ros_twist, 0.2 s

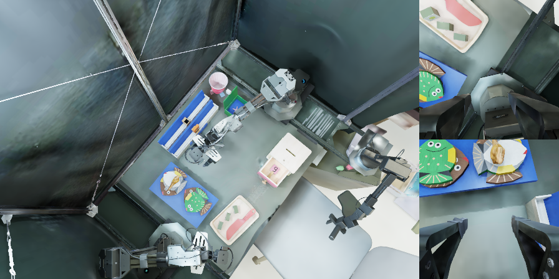R 135 68 160, 5 60 -80, 99 -13 -3, 57. L -103 365 234, 0 0 -100, -50 86 1, 52. Camera -40 195 1511, 14 -17 -97, -78 -62 -1

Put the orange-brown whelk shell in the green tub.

right_twist: {linear: {x: 0.035, y: 0.077, z: 0.016}, angular: {x: 0.08, y: 0.00, z: 0.19}}
right_gripper: {position: 0.058}
left_twist: {linear: {x: 0.000, y: 0.000, z: 0.000}, angular: {x: 0.00, y: 0.00, z: 0.00}}
left_gripper: {position: 0.052}
